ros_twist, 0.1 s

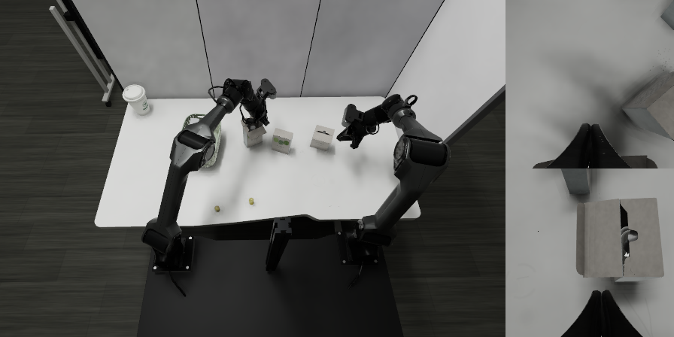R 361 -288 134, 19 51 -84, 93 -36 -1, 0. L 467 -13 131, 20 -41 -89, -89 -45 1, 0. Camera -197 49 934, 48 -1 -88, -3 -100 -1

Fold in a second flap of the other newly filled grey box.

right_twist: {linear: {x: -0.011, y: -0.007, z: -0.008}, angular: {x: 0.04, y: 0.01, z: -0.02}}
right_gripper: {position: 0.000}
left_twist: {linear: {x: -0.027, y: 0.039, z: -0.012}, angular: {x: -0.01, y: -0.03, z: -0.02}}
left_gripper: {position: 0.000}
